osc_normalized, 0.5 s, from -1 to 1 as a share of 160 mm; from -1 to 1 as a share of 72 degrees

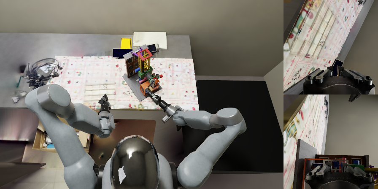R 545 -65 106, 69 72 1, -1 0 100, 24. L 493 209 170, 87 10 -48, 40 44 81, 12. Camera -1 -19 1221, 43 -1 -90, -2 -100 0

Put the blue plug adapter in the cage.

[-0.070, -0.076, 0.001, 0.000, 0.000, 0.000, 0.50, 0.034, 0.183, -0.047, -0.037, 0.045, 0.028, 0.04]
